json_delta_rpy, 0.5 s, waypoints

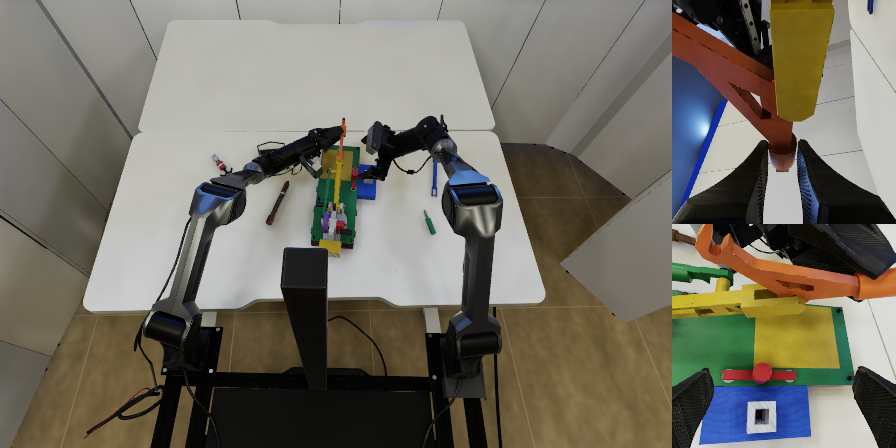R 501 -90 123, 20 67 -71, 98 -7 21, 99. L 560 -16 153, 42 -89 18, 35 -3 -94, 18. Camera -198 -17 968, 50 0 -87, 3 -100 2

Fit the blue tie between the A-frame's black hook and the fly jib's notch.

{"right": {"position": {"x": 4.7, "y": -10.2, "z": -0.5}, "rotation": {"roll": -0.5, "pitch": 2.0, "yaw": -4.2}, "grip": 1.00}, "left": {"position": {"x": 2.0, "y": -1.3, "z": -6.4}, "rotation": {"roll": 0.0, "pitch": 3.9, "yaw": -0.4}, "grip": 0.04}}
